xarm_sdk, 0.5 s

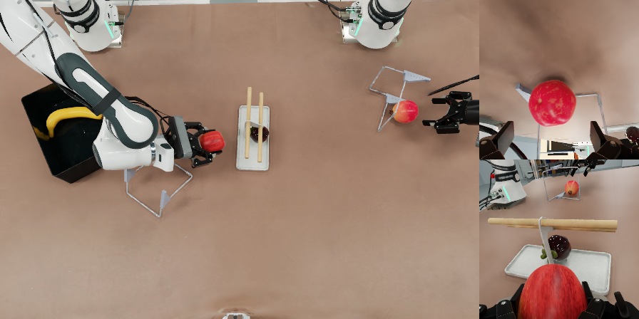R 464 -51 91, -31 82 -48, 95 29 -11, 68. L 361 625 87, -37 -67 -65, 86 -51 3, 90. Camera 869 35 1044, -34 -1 -94, 0 100 -1
right.set_servo_cartesian([463.8, -51.0, 90.8, -166.5, -60.6, 95.3])
right.set_gripper_position(648)
left.set_servo_cartesian([360.8, 624.8, 87.5, 177.5, 49.7, 57.4])
left.set_gripper_position(850)

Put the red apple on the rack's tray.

right.set_servo_cartesian([483.5, -26.1, 85.1, -178.4, -66.0, 106.3])
right.set_gripper_position(273)
left.set_servo_cartesian([363.6, 629.4, 81.0, 180.5, 50.3, 60.8])
